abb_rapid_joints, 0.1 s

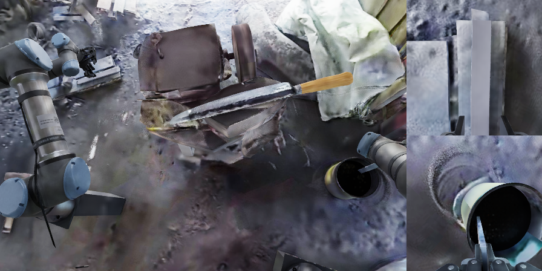R joints -101 -135 -111 -33 96 113, 494 -660 268, -12 12 -99, -81 56 17, 8. L joints -52 -169 -70 -31 91 95, 647 786 75, -1 1 -100, -84 -54 0, 42. Camera 162 -217 1431, 21 21 -96, 30 -95 -14
T_ROB_R: MoveAbsJ [-101.5,-134.6,-110.5,-33.0,95.5,112.5], vmax, fine, tool0;
T_ROB_R: g_MoveTo 8.2;
T_ROB_L: MoveAbsJ [-52.3,-169.1,-70.2,-30.7,90.8,95.1], vmax, fine, tool0;
T_ROB_L: g_MoveTo 42.2;

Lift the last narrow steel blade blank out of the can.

T_ROB_R: MoveAbsJ [-91.9,-120.5,-120.8,-36.0,89.7,121.4], vmax, fine, tool0;
T_ROB_R: g_MoveTo 0.0;
T_ROB_L: g_MoveTo 42.0;
